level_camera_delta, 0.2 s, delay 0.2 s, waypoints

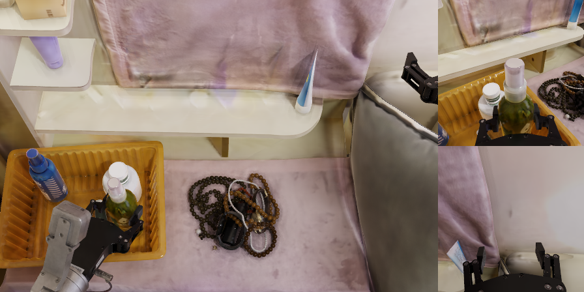R 291 566 445, -11 26 96, 99 0 11, 71. L -154 796 334, 38 30 87, 92 0 -40, 47. Camera 894, 0 87 49, 100 0 0

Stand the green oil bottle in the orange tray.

L501504498499500499455
